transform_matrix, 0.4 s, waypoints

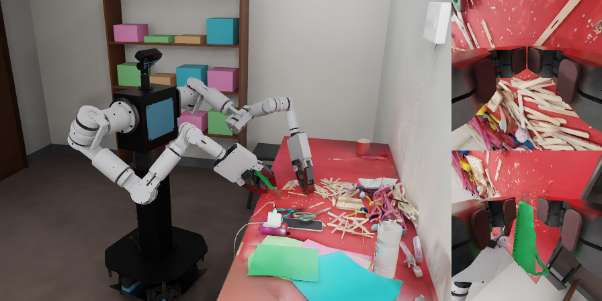R 681 -3 75, 51 58 -63, -70 -15 -70, 35. L 823 138 14, 41 -33 -85, -56 64 -52, 14. Base. Camera 1315 -1579 866, -45 82 -34, 88 48 0
right matrix: 0.499 -0.698 0.513 0.681 -0.801 -0.146 0.580 -0.003 -0.330 -0.701 -0.632 0.075; gripper: 0.035
left matrix: -0.720 -0.561 0.408 0.823 -0.690 0.642 -0.334 0.138 -0.075 -0.522 -0.850 0.014; gripper: 0.014
base: 0.000 0.000 0.000

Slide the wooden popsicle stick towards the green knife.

right matrix: 0.500 -0.698 0.513 0.681 -0.801 -0.147 0.580 -0.004 -0.329 -0.701 -0.633 0.075
left matrix: -0.720 -0.560 0.409 0.824 -0.690 0.642 -0.335 0.137 -0.075 -0.524 -0.849 0.011
